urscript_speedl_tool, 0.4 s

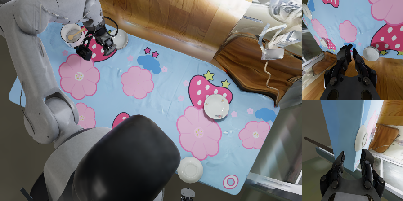R 153 1454 -177, 16 49 86, 10 -87 48, 49. L -171 1290 406, 25 87 -43, -67 47 58, 0. Camera 1470, 0 99 15, 100 0 0

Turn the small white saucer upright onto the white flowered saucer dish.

speedl(in_tool([-0.002, 0.005, 0.020, 0.00, 0.00, 0.00]), a=5) # right
rq_move(150) # right
speedl(in_tool([0.000, 0.000, 0.000, 0.00, 0.00, 0.00]), a=5) # left
rq_move(255) # left
